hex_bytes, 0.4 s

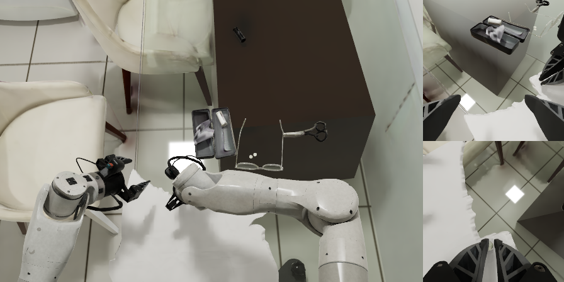R -110 1140 330, -24 94 23, 69 0 72, 10. L -239 1066 370, 53 71 47, 66 0 -75, 82. Camera 1181, -2 92 40, 100 2 0

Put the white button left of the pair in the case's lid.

8149557CD8008007F5EEF800800800800800800000
